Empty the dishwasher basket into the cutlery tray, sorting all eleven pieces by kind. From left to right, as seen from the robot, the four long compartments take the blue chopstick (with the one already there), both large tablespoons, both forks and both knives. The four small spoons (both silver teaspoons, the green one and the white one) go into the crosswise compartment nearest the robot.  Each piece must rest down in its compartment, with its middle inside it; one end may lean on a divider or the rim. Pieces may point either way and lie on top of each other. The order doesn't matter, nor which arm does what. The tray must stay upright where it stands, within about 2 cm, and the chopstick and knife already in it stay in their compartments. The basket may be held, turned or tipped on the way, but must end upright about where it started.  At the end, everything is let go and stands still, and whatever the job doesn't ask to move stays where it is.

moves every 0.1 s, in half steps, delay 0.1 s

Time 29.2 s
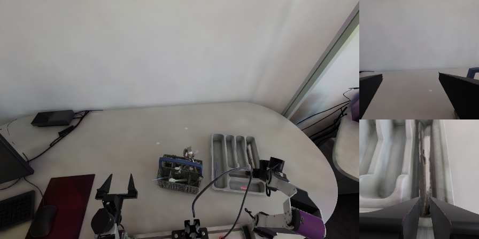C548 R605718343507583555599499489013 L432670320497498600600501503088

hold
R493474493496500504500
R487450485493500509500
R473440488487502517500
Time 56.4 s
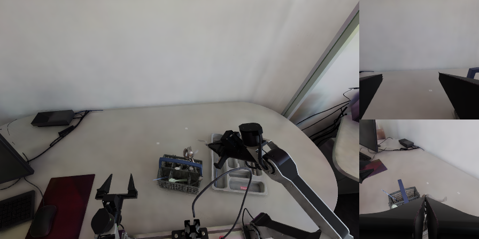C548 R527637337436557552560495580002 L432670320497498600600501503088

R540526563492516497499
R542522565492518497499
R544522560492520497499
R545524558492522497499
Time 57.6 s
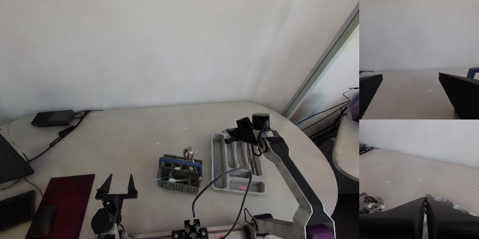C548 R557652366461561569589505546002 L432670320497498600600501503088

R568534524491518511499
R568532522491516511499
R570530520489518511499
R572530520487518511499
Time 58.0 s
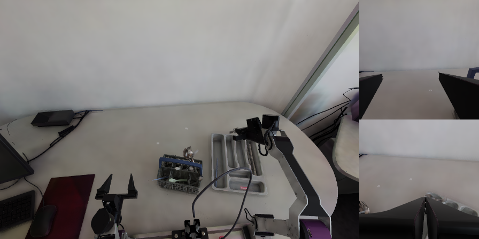C548 R570657371465561571593513535002 L432670320497498600600501503088

R570534520487518511499
R566538520489520513499
R539528511493512509499
R527532510497508506499
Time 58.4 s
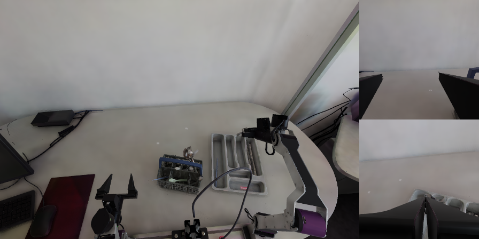C548 R581662374469563571595520523002 L432670320497498600600501503088

R523538510499508506499
R527542510499510506499
R518534504497506506499
R510530501
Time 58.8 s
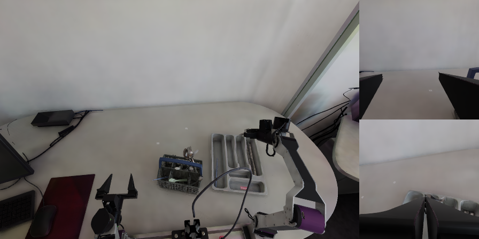C548 R586667376472562573596523517002 L432670320497498600600501503088

R506528501500502504499
R506528501
R506528499498502504499
R506524499
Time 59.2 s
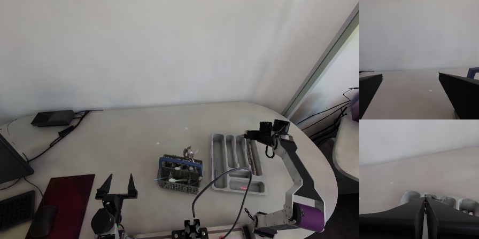C548 R588671377472560575596524516002 L432670320497498600600501503088

R504522500498502504499
R504522500
R504522500
R502516498
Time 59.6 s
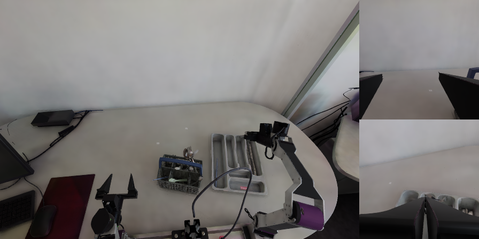C548 R589673378472560575596525515002 L432670320497498600600501503088

R500510498
R500506498
R500506498
R500506498
R500506498
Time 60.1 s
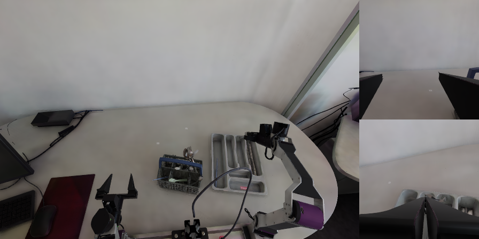C548 R589674378472560575595525515002 L432670320497498600600501503088

R500506498
hold
hold
hold
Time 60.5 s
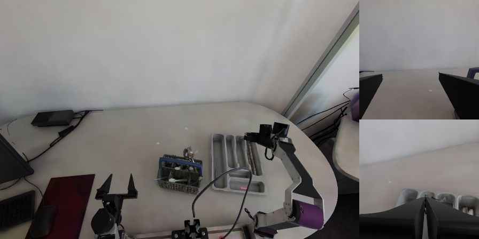C548 R589675377472560574595526515002 L432670320497498600600501503088

R500518500502502500507
R502534502
R500544478496498496500
R496542458489492493500
R495540448487490489500
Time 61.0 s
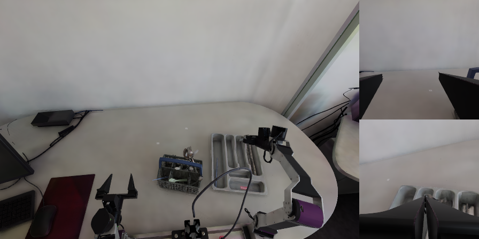C548 R589681376472561574596525516002 L432670320497498600600501503088

R493536446487490487500
R493548444485492487500
R495556442483494487500
R495564444479494486500
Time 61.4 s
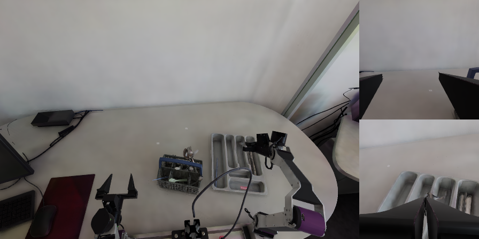C548 R588686368472567569596517523002 L432670320497498600600501503088

R493566446479494486500
R492564453483496485500
R492566455483496485500
R492566461482496483500
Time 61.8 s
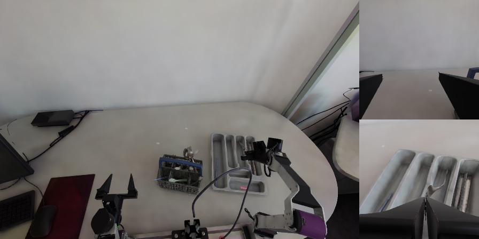C548 R588697360477576561597509524002 L432670320497498600600501503088

R495562466484496483500
R494546476489496491500
R494542480489498493500
R496540482489500491500
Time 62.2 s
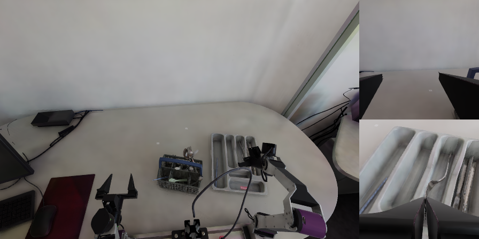C548 R587706355484582556597502525002 L432670320497498600600501503088

R496540482489500491500
R497536484489500493500
R497530486491500493500
R497526488492500495500
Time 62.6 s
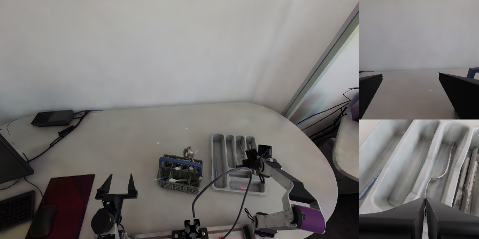C548 R587711353488584552597498525002 L432670320497498600600501503088

R497524488492500495500
R497524490492500495500
R497524490494500497500
R497520490494500497500
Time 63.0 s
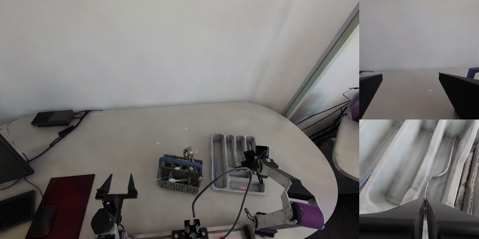C548 R587714353490586550597496526002 L432670320497498600600501503088

R499514490496500498514
R497508494496500498512
R499504494498500500508
hold
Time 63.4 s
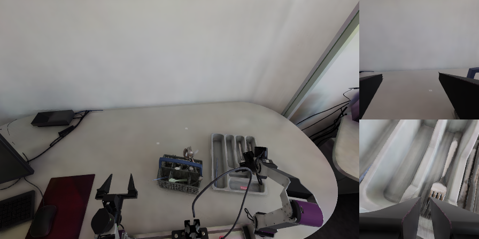C548 R587716352491587549597495526014 L432670320497498600600501503088

hold
hold
hold
R494472497496502502500
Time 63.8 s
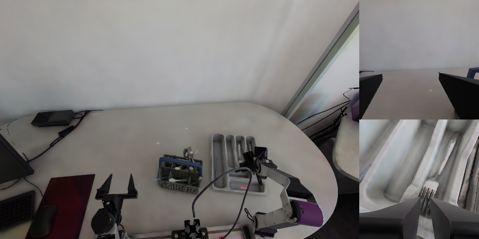C548 R587716352491587549597495526014 L432670320497498600600501503088

R490444495492504505500
R473424508493506507531
R461420517491510509531
R449434519489510511519
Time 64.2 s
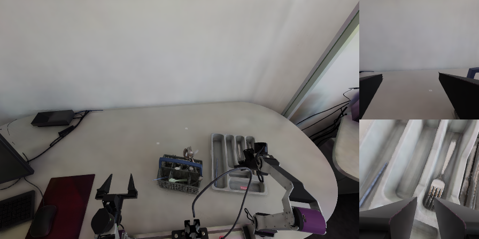C548 R582707350488591540598503520041 L432670320497498600600501503088

R443444519489512511500
R437456518489512509500
R433466516491510507500
R431474514491510507500
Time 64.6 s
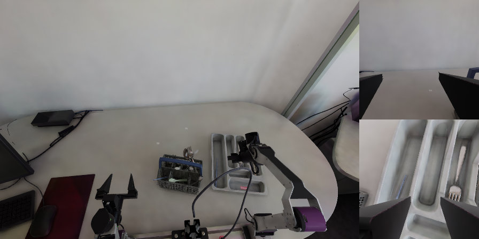C548 R572699353486592536599511511044 L432670320497498600600501503088

R431476512491510507500
R433472510488510505500
R432468506488510505500
R434464504488510505500
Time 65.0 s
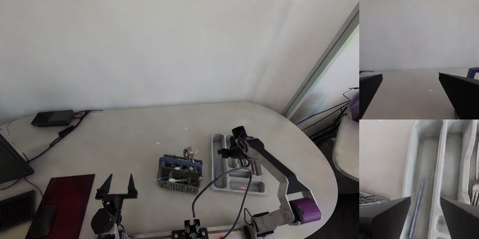C548 R559694354484594530599516501044 L432670320497498600600501503088

R436462502488510503500
R438458501488512503500
R436456502488510503500
R438456500488510503500
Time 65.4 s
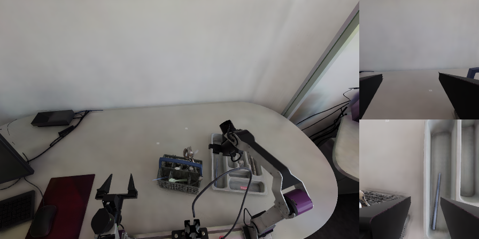C548 R547687354483596523598519490044 L432670320497498600600501503088

R438456500488510503500
R436458500488510505500
R434460498488510505500
R433464496488512505500
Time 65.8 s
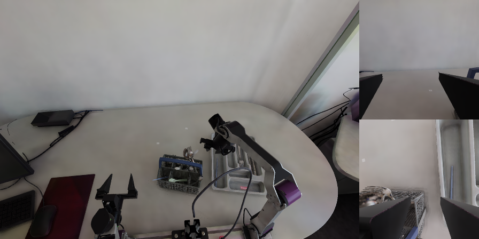C548 R536679353483597516596520480044 L432670320497498600600501503088

R431466492488512505500
R431468488488512505500
R428470484488512505500
R430474480490512505500
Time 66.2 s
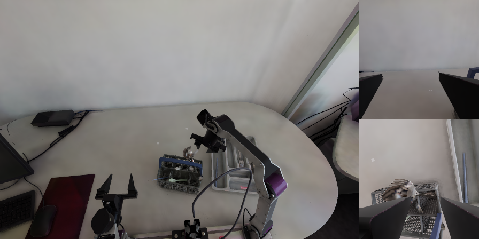C548 R522672350481598509592521467044 L432670320497498600600501503088

R432476476490512505500
R433480470490512505500
R433480466490512505500
R434484462490514505500
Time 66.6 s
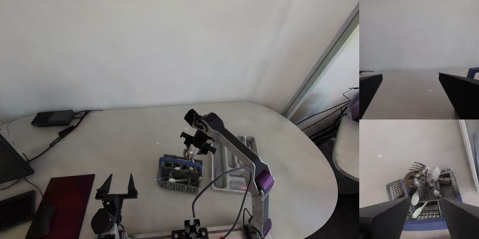C548 R510668345479598505587521456044 L432670320497498600600501503088

R436486459490514505500
R438492457490514505500
R438496455490514505500
R438504455488514503500
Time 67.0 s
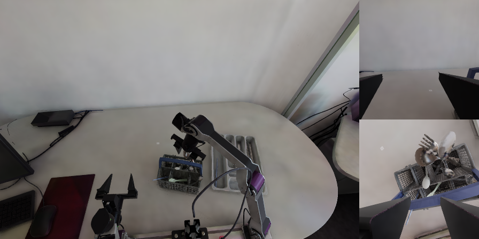C548 R499666338476597502582521446044 L432670320497498600600501503088

R438510457488514503500
R438518461488514501500
R437524465490512501500
R437528467490512499500
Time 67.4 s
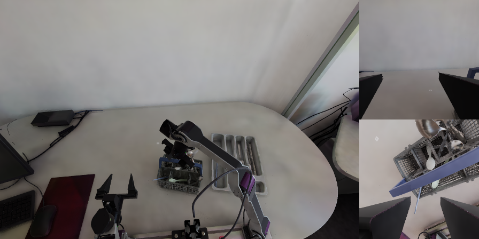C548 R487669330475597497574517435044 L432670320497498600600501503088

R437532469492512499500
R458522482494506501500
R464522483496504500500
R465520487496508500500
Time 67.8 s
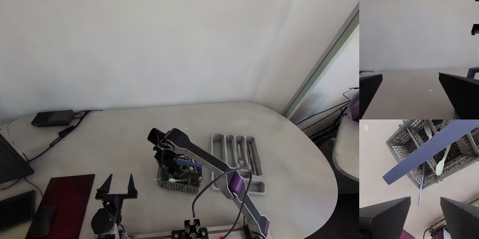C548 R478674325476597494569513429044 L432670320497498600600501503088

R460520483496506502500
R473516488
R479512492498504500500
R479510492498506500500
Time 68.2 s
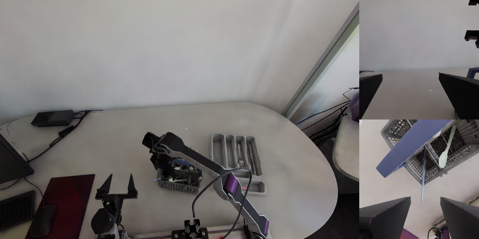C548 R473677323475597493567512427044 L432670320497498600600501503088

R479510488
R483512489498502500500
R485510493
R486508495498504502500
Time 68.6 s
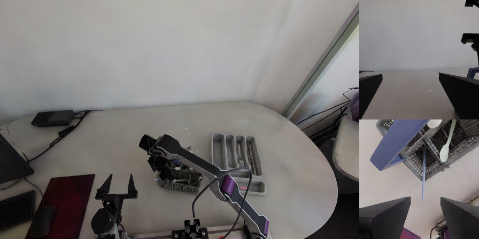C548 R471678322476597493565511425044 L432670320497498600600501503088

R483508493
R485508491498502500500
R489506493
R494504497
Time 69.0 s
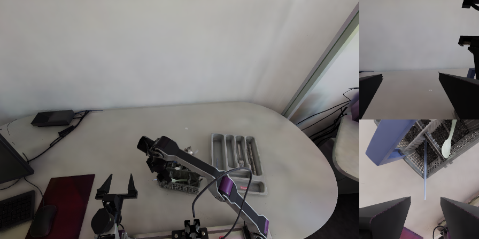C548 R468680321475596493564511424044 L432670320497498600600501503088

hold
hold
hold
R496516496498502500484
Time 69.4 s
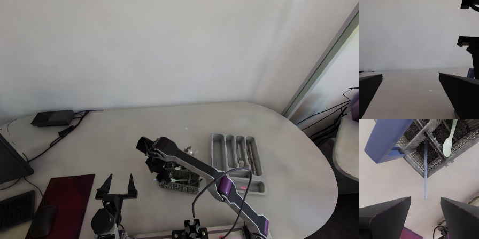C548 R468680321475596493564511424044 L432670320497498600600501503088

R492530495498504500484
R492532495500502500490
R493528495
R494518497
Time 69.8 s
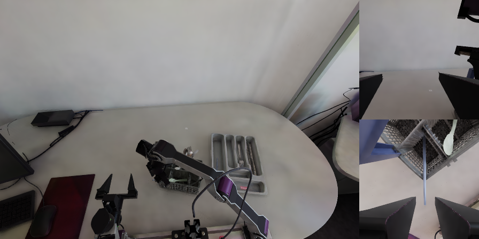C548 R466686320476597492562509422029 L432670320497498600600501503088

R494514499
R496512498
R496512498
R496512498
